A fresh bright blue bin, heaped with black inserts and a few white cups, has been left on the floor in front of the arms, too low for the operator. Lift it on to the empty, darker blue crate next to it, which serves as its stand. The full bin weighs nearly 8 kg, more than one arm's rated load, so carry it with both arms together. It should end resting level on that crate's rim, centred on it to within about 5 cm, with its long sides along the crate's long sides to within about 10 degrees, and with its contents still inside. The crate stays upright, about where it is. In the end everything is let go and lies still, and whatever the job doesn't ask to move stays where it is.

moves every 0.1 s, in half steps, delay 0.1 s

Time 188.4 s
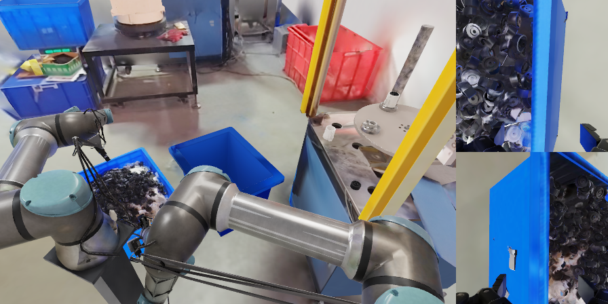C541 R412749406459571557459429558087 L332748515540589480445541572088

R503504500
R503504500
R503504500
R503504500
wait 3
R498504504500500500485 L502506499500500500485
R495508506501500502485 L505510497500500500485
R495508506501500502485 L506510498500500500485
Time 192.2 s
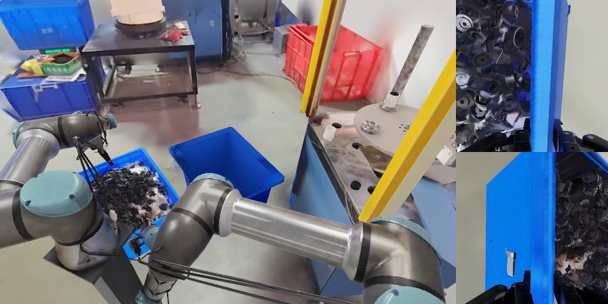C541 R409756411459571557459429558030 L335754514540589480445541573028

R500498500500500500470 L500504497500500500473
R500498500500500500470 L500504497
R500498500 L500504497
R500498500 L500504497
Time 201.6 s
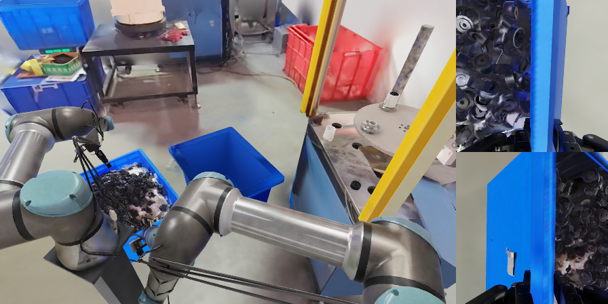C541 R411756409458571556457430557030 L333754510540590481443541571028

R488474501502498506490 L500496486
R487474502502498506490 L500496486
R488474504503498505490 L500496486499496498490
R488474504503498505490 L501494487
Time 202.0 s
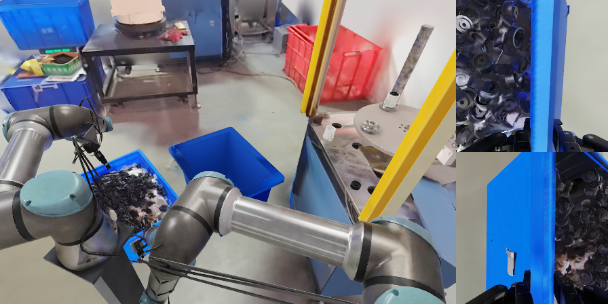C541 R411756408457572555456430557030 L333754508541590482442541570028

R488474504503498505490 L501496487
R488474504505498506490 L500496490
R486474505505498506490 L500496490
R486474505505500506490 L500496490
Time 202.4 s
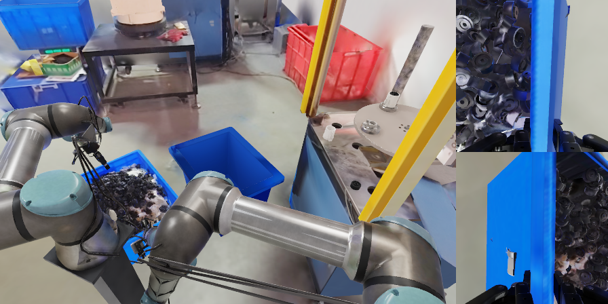C541 R411756407456571555455430556030 L333754507541590482441541570028

R486474505503500505490 L500496490500498500490
R486474505502500506490 L500496490
R486474505502500506490 L501496492
R486474505502500506490 L500496490
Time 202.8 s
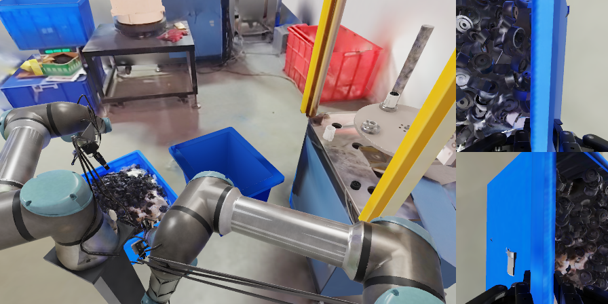C541 R412756407456571555455430556030 L332754506541590483441540570028

R486474505503498505490 L501496492499498498490
R485474506503498505490 L500496490
R485474506503498505490 L501496492
R485474506503498505490 L501496492
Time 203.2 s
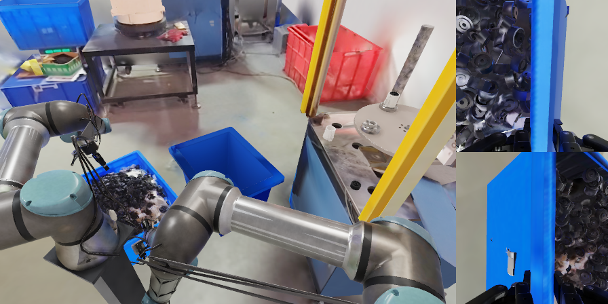C541 R412756406456571554455430555030 L332754505541590483440540569027

R485474506505500506490 L501496492500498497490
R485474506503500508490 L501496492
R486474508503500508490 L503496493
R486474508503500508490 L503496493
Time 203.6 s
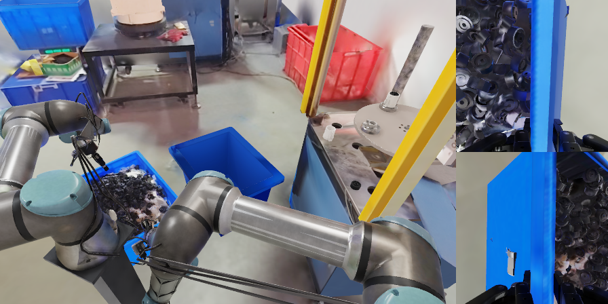C541 R412756406456571554455430555030 L332754504541590483440540569027

R486474508502500506490 L504496495
R486474508503500505490 L504496495
R484474509503500505490 L503496498
R484474509503500505490 L503496498
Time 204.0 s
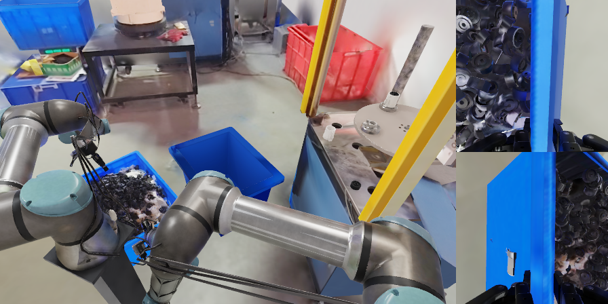C541 R412756406455571554455430555030 L331754504541590484440540569027

R484474509503500505490 L503496498
R484474509503500505490 L504496499
R484474509503500505490 L504496499
R484474509503502505490 L504496499
R484474509503502505490 L504496499
R484474509503502505490 L504496499
R484474509503502505490 L504494499
R483474510503500505490 L504494499
R483474510503500505490 L504494499
R483474510503500505490 L503496498
R484474509503500505490 L503496498
R484474509502500506490 L503496498499498498490
R484474509502500506490 L502496496
R486474508503500508490 L501496494
R485474506503500508490 L501496492
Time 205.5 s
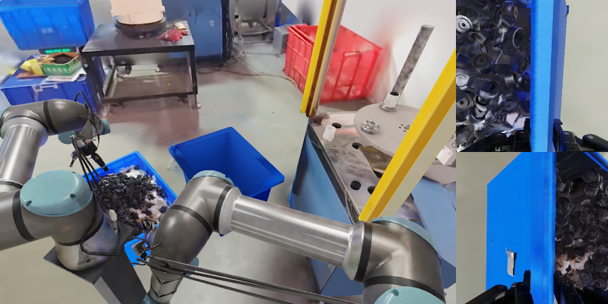C541 R413756405455572554454430555030 L331754503541590484440540569027

R486474505505498506490 L500496490
R486474505505498506490 L500496490499496498490
R486474505503498505490 L501494487
R488474504503498505490 L501494487
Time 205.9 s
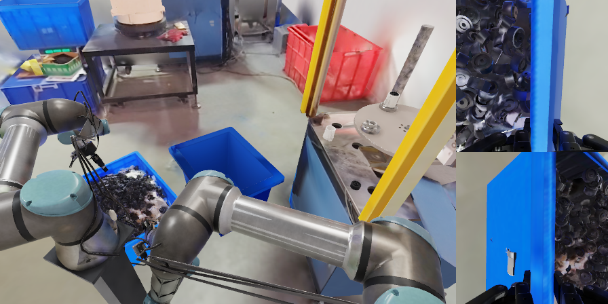C541 R413756405455571553454430555030 L331754502541590484439540568027

R488474504503498505490 L500494486
R488474501503498505490 L500496483
R488474501503498505490 L499496481499496498490
R488474501502498506490 L498496480
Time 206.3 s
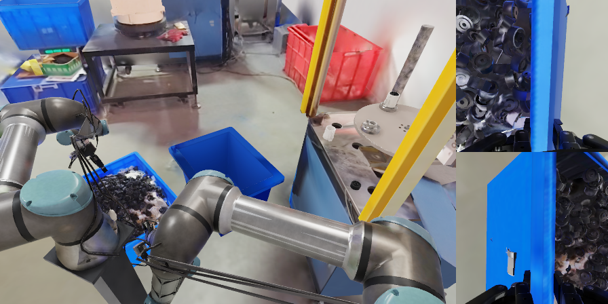C541 R413756404454571553453430554030 L331754501541590484438540568027

R488476501502496506490 L498496480
R487476499502496506490 L498496480499496498490
R487474502503496508490 L500496483
R488476501505498506490 L500496483
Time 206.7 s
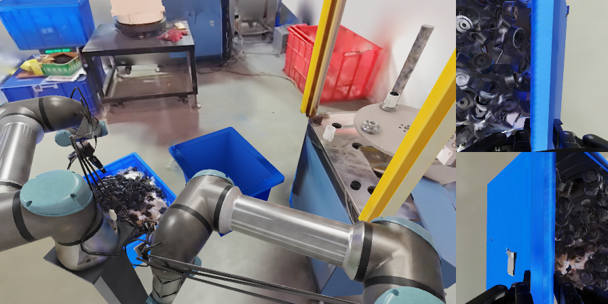C541 R414756404454572552453430554030 L330754499541590485438540567027

R488476501503498505490 L500498483499496498490
R487476502503498505490 L501498484
R487476502503498505490 L501496484
R487476502503498505490 L501496484
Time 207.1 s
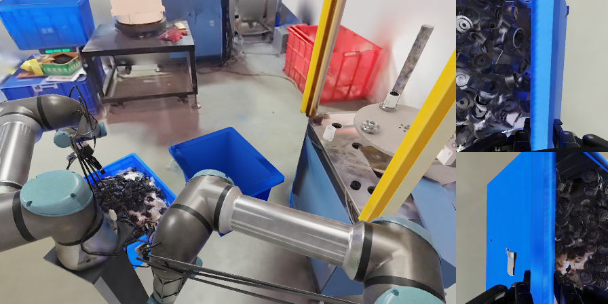C541 R415756403453571552452430553030 L329754497542590485437540566027

R487476502503498505490 L502496486499496498490
R487476502502498506490 L502496486
R487476502502498506490 L502498486
R485474503502498506490 L503498488
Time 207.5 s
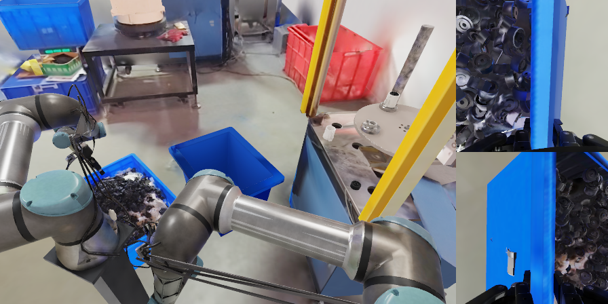C541 R415756402453571552452430553030 L329754496542590486436540565027

R485474503502498506490 L502498489
R485474503503498505490 L502498489
R486474505503500505490 L503496490
R485474506503500505490 L503496490
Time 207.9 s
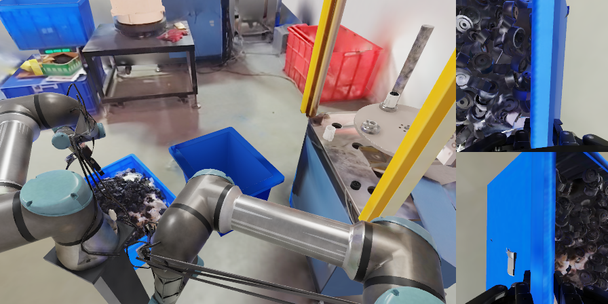C541 R415756402452571551451430552030 L329754495542590486436540565027

R485474506505500506490 L501496492500498497490
R485474506505500506490 L501496492
R485474506505500506490 L501496492
R485474506505498506490 L501496492
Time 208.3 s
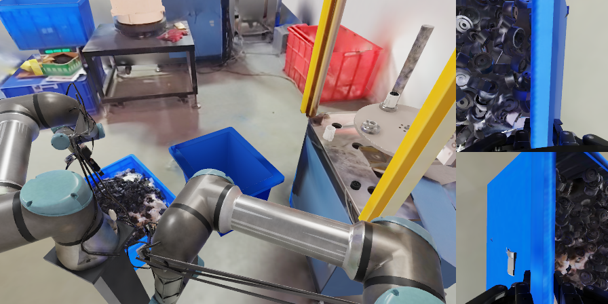C541 R416756401452571551451430552030 L328754494542590486435540565027

R485474506505498506490 L503496493
R485474506503498508490 L503496493499498498490
R485474506503498508490 L503496493
R483474507502500506490 L504496495
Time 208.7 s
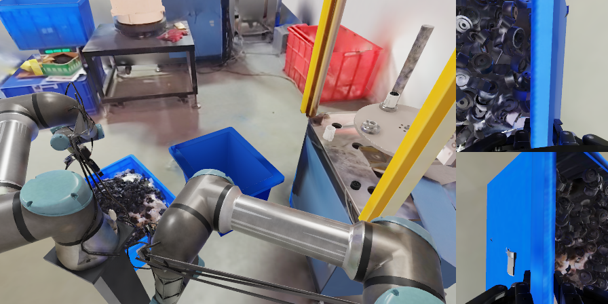C541 R416755401452571551451430552030 L328754493542590486435540565027

R483474507502500506490 L505494497
R484474509503500505490 L503494498
R484474509503500505490 L503496498
R483474510503500505490 L504496499
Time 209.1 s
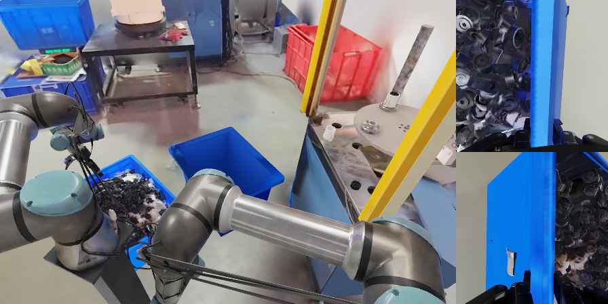C541 R416756401451571550451430552030 L328754493542590486435540564027

R483474510503500505490 L504496499
R483474510503502505490 L504496499
R483474510503502505490 L504496499
R483474510502502506490 L504496499
R483474510503502508490 L504496499
R483474510503500508490 L504496499
R483474510505500506490 L504496499
R483474510505500506490 L504496499
R484474509503500505490 L504496499
R484476509503500505490 L504496499
R484476509503500505490 L504496499
R486478508503500505490 L503496498
R486478508503500505490 L503496498
R486480508503500505490 L503498498
R486480508503500505490 L503498498
R487480507 L503498498
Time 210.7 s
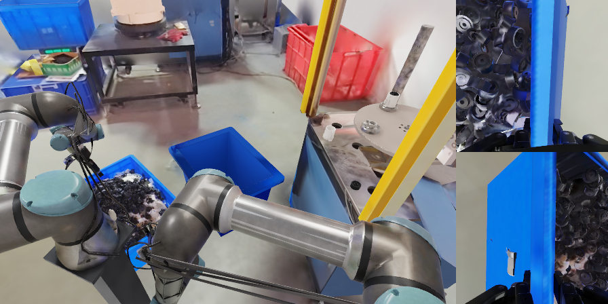C541 R416756401451571550450430551030 L328754493542590486435540564027

R487482507
R487482507
R489484505
R489484505
R489484505
R489486505 L502498499
R491486504
R491488504 L502500499
R491488504
R491488504
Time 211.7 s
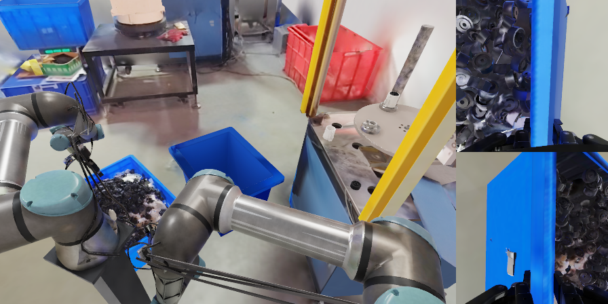C541 R416755401451571551451430551030 L328754493542590486435540564027

R491488504
R491488504
R491488504
R491488504
R491488504
R491488504
R491488504
R491488504
R491488504
R491488504
R491488504
R491488504501502502490
R492490503
R492490503
R492490503
R494492502
R494492502
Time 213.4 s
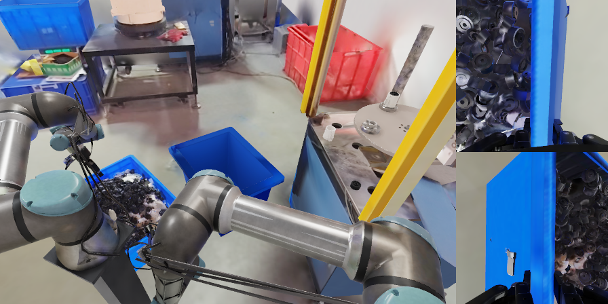C541 R416755401451571551451429551030 L328754493542590486435540564027

R494494502
R496494501
R496494501
R497496502 L502502499
R497496502
R498498501
R498498501500500500490
R498498501
R500500500
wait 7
L502502499499498498514
hold
L502500499499498498508
L502500499500500500508
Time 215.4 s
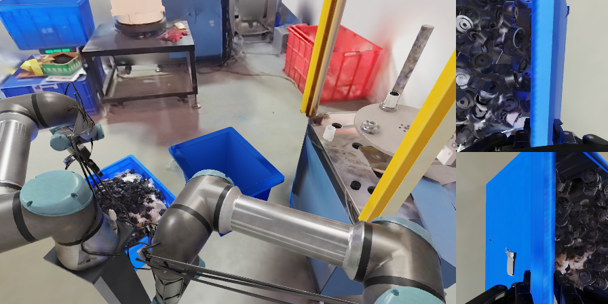C541 R416755401451571551451429551030 L328754493542589486435541564031

L497500500500500500509
hold
L497500500498500497513
L497498500495500494514
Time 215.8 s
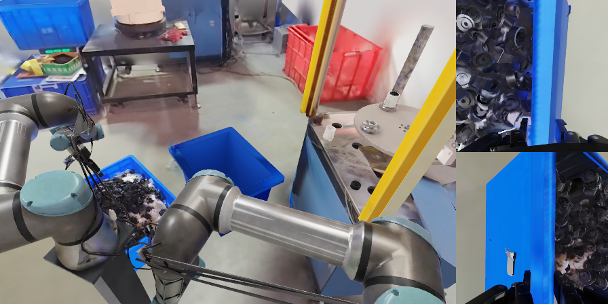C541 R416755401451571551451429551030 L328754493543589486435541564039

L497498500489500488509
L499502496483500483508
L501502494479500478500
L503500493475500476500
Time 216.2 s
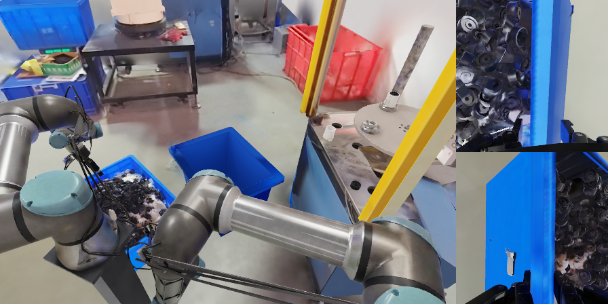C541 R416755401451571551451429551030 L328753493546587483437546562050

L503500493477498475494
L503500493478498476494
L503502493484498484490
L501502494490500490490
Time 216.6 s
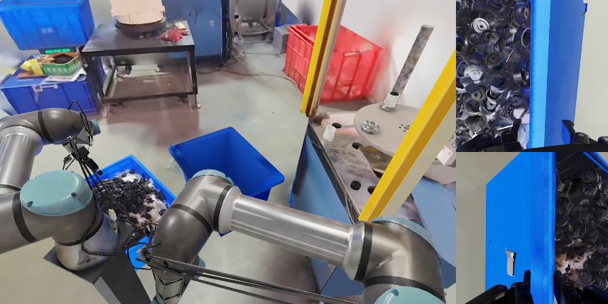C541 R416755401451571551451429551030 L328753493555580475441558557048

L501504494494500495491
L502504496498500497491
L502506496499500498491
L502506496499500498492
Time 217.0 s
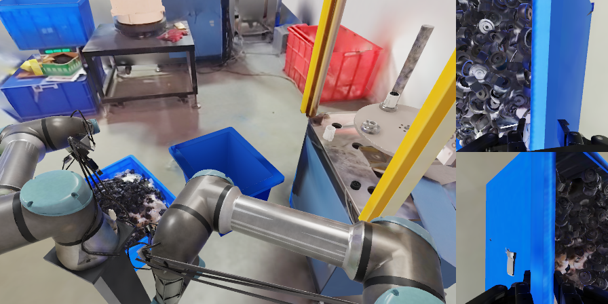C541 R416755401451571551451429551030 L328753493557577472443561555039

L500506497499500498493
L500506497499500498494
L500506497500500500494
L499506496500500500494
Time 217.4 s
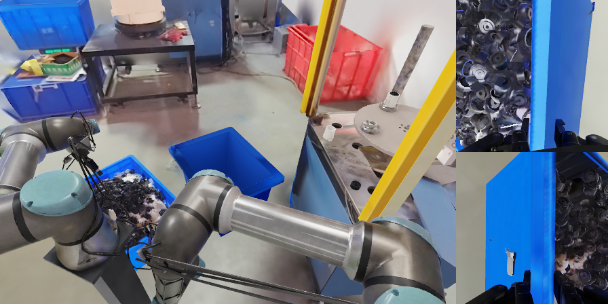C541 R416755401451571551451429551030 L329753493557577472444562555031

L501506494500500500471
L501504494500500500471
L502504496500500500471
L502504496
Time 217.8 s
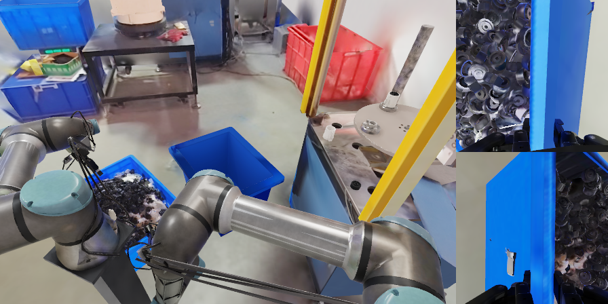C541 R416755401451571551451429551030 L329753493557577472443561555030

L502504496
L501504494
L501504494
L501504494
L501504494
L501504494
L501504494
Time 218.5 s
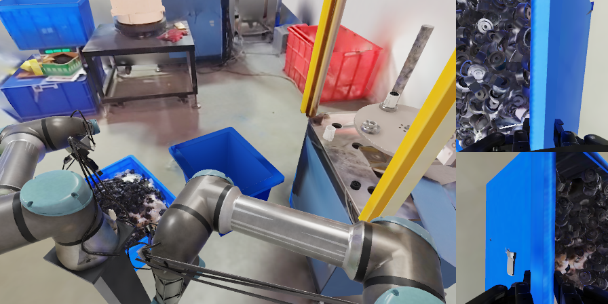C541 R416755401451571551451429551030 L329753493557578473443561555030

L502504496
L502504496
L501504494
L501504494
L501504494
L501504494
L501504494
L501504494
L502504496
L502504496
L501504494
L499502496
L499502496
L499502496499500498514
L499502496
L499502496499500498507
L499502496499500498507
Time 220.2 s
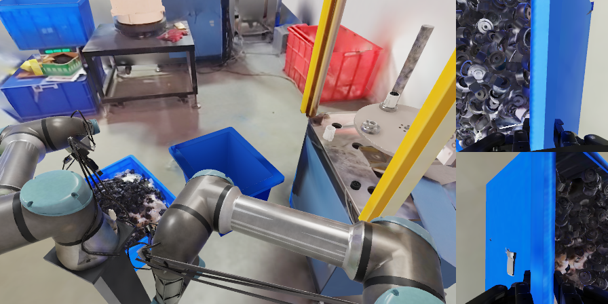C541 R416755401451571551451429551030 L329753492557577472444561555033

L499502498500500500507
hold
L499504498503496498508
L499504498506494495508
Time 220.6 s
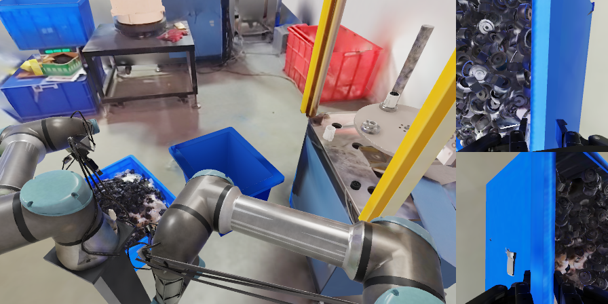C541 R416755401451571551451429551030 L328753492557577472444562555039

L500502500511488492500
L500500503516484488500
L501498504519482486500
L502500503521480485500
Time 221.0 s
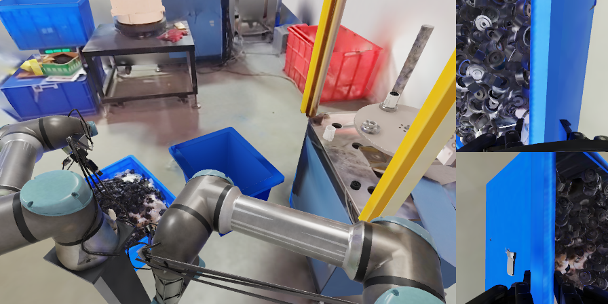C541 R416755401451571551451429551030 L329753492561576478443561555045

L502498503518484487500
L501498502515486490500
L501498502510492493495
L501500502505494497495
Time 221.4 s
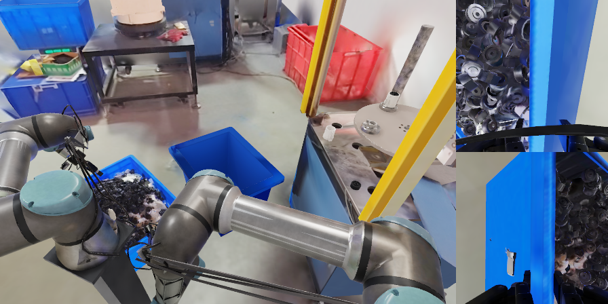C541 R416755401451571551451429551030 L329754493566574488443560556045

L500500500503498498491
L500500500502498499491
L500500500500500500493
L500500500501500502493
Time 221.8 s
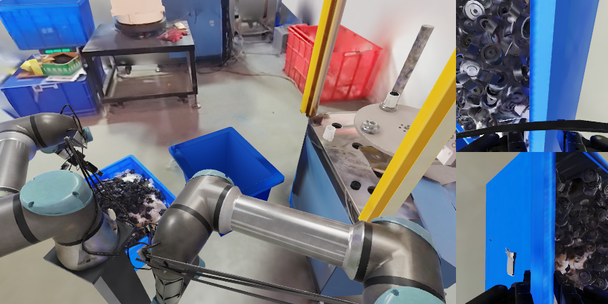C541 R416755401451571551451429551030 L329754493567573490443560556038

L500500500501500502494
L500500500501500502494
L500500500500500500493
L501500502500500500493
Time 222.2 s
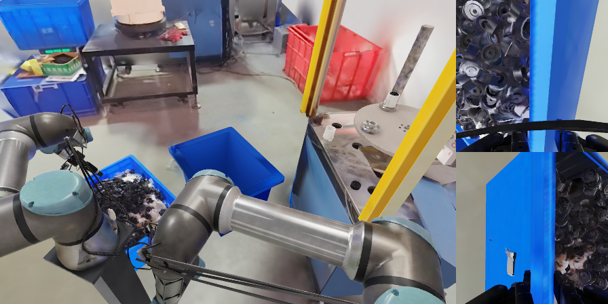C541 R416755401451571551451429551030 L329754492567574490442560556031

L501500502500500500471
L501500502500500500471
L501500502500500500471
hold
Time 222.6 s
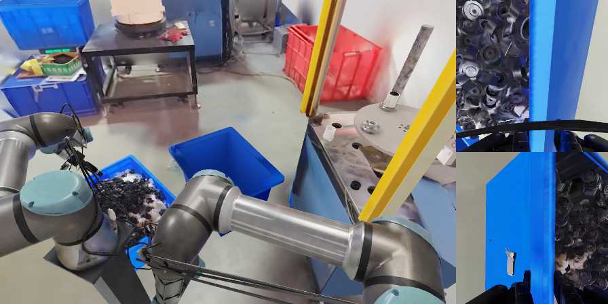C541 R416755401451571551451429551030 L329754492567574490442560556030

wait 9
L501498502
R497498500
hold
R497496500
R496496501
R496496501
R494494502 L501496502
R494494502 L501496502
R494492502 L501496502
R492492503500500503490 L501496502
R492490503 L501496502
R492490503 L500496503
R492490503 L500496503
R492490503 L500496503
R492490503 L501496502
R492490503 L501496502
R492490503 L501496502
R492490503 L500496503
R492490503 L500496503
R492490503 L500496503
R492490503 L500496503
R492490503 L501496502
R492490503 L501496502
R492490503 L501496502
R492490503 L501496502
R491488504 L501494504
R491488504502500503490 L501494504
R491486504 L501494504
R489486505 L501494504
R489484505 L501494504
R487484507 L501494504
R487484507 L501494504
R487482507 L501492504
R486482508 L501492504
R486480508503500505490 L501492504
R486480508503500505490 L501492504
R486480508503500505490 L501492504
R486480508503500505490 L501492504
R486480508503500505490 L501492504
R486480508503500505490 L501492504
R485480506502500506490 L501492504
R485480506502500506490 L501492504
R485480506502500506490 L500492503
R485480506502500506490 L500492503
R485480506502500506490 L500492503
R485480506503500505490 L500492503
R485480506503500505490 L500492503
R485480506503500505490 L500492503
R485480506503500505490 L501492504
R485478506503500505490 L501492504
R483478507502500506490 L501492504
R483476507502500506490 L501492504
R481476508503500508490 L501490504
R481476508503500508490 L501490504
R481474508503500508490 L501490504
R481472508503500508490 L501488504
R483472510505500506490 L501488504
R483470510505500506490 L501486504
R483470510505500506490 L501484504
R483468510505500506490 L501484504
R484468509502500506490 L500484503
